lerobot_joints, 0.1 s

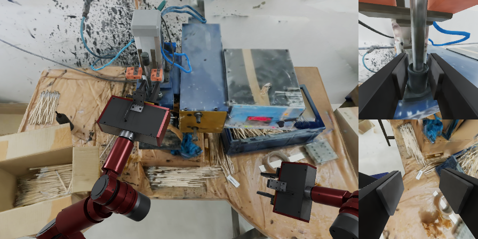R joints 145 -107 77 95 24 -116 140, 453 -205 213, 36 52 -78, 93 -26 26, 49. L joints -138 -99 145 -98 27 70 -49, 621 143 485, 97 -25 -5, -25 -97 0, 24. Camera 232 49 983, 51 3 -86, 3 -100 -1
{"right_j1.pos": 144.8, "right_j2.pos": -107.5, "right_j3.pos": 76.9, "right_j4.pos": 95.2, "right_j5.pos": 23.8, "right_j6.pos": -115.5, "right_j7.pos": 140.1, "right_grip.pos": 63, "left_j1.pos": -137.9, "left_j2.pos": -98.9, "left_j3.pos": 145.2, "left_j4.pos": -98.4, "left_j5.pos": 27.1, "left_j6.pos": 70.1, "left_j7.pos": -48.9, "left_grip.pos": 31}

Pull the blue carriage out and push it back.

{"right_j1.pos": 144.8, "right_j2.pos": -107.5, "right_j3.pos": 76.9, "right_j4.pos": 95.2, "right_j5.pos": 23.8, "right_j6.pos": -115.5, "right_j7.pos": 140.1, "right_grip.pos": 63, "left_j1.pos": -139.4, "left_j2.pos": -99.1, "left_j3.pos": 143.2, "left_j4.pos": -93.2, "left_j5.pos": 25.8, "left_j6.pos": 65.6, "left_j7.pos": -49.4, "left_grip.pos": 27}
